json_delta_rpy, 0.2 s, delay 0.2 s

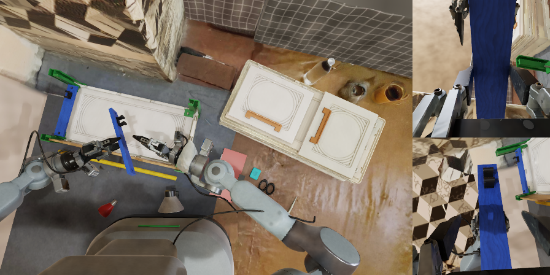R 362 41 367, 38 91 -15, -22 -7 -97, 79. L 360 107 360, 38 -92 -4, -22 -5 -97, 44. Camera 303 -199 1137, 9 2 -100, 0 -100 -2

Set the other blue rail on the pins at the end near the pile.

{"right": {"position": {"x": 4.8, "y": 10.2, "z": -2.6}, "rotation": {"roll": 0.5, "pitch": 0.0, "yaw": 0.3}}, "left": {"position": {"x": 0.4, "y": 0.7, "z": -0.9}, "rotation": {"roll": 0.2, "pitch": -0.1, "yaw": 0.0}, "grip": 0.00}}
